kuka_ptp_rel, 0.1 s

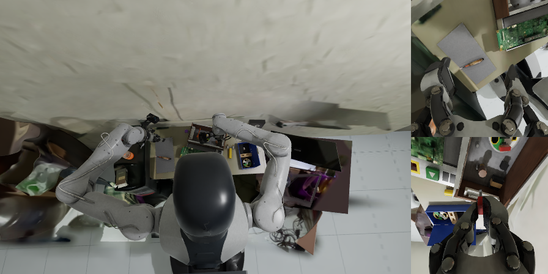R joints 9 -66 -21 -82 -13 -35 66, 441 -101 110, 0 1 -100, 99 12 0, 7. L joints -14 -21 17 -103 -12 -2 -55, 433 260 206, 21 -36 -91, -51 -83 21, 77. Camera 70 -22 1280, 31 0 -95, -5 -100 -2

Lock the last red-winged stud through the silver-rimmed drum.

R: PTP_REL {A1 -0.62, A2 -3.19, A3 0.38, A4 3.59, A5 0.66, A6 -0.42, A7 0.21}
R: GRIP(0.0)
L: GRIP(77.5)
